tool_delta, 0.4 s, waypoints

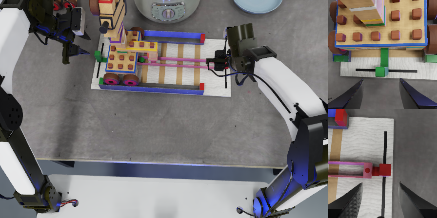R 200 714 426, 0 87 49, 100 2 -4, 42. L -244 677 466, 42 89 18, -3 21 -98, 41. Camera 795, -1 94 35, 100 1 0

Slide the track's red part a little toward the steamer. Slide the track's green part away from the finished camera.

R503506518497500502501 L472492545477510493499
